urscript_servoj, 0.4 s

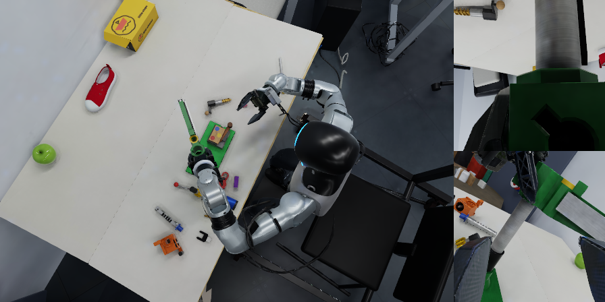R joints -25 -51 12 -9 39 -23 50, 268 -64 221, 23 97 12, 80 -26 54, 55. L joints -79 74 -30 -7 91 -71 9, 340 116 221, 54 -49 -68, 67 74 -1, 42. Camera 156 274 1159, 11 -21 -97, -88 -47 0
servoj([-0.4423, -0.8982, 0.2155, -0.1648, 0.6768, -0.4079, 0.8705]) # right
rq_move(80) # right
servoj([-1.3781, 1.2960, -0.5320, -0.1148, 1.5796, -1.2477, 0.1593]) # left
rq_move(122) # left

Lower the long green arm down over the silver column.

rq_move(75) # right
servoj([-1.3239, 1.2956, -0.5410, -0.1405, 1.6069, -1.2048, 0.1736]) # left
rq_move(253) # left
